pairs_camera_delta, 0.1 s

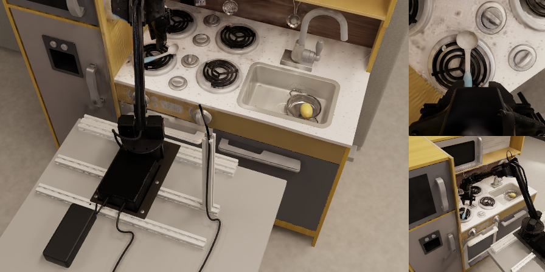R -129 -268 1483, 0 59 81, 47 71 -52, 31. Camera 1186, 0 -61 -79

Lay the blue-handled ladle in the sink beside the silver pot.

position x=-17 y=+3 z=+11 rotation rx=-0.7 ry=+0.3 rz=+0.4 grip=+1
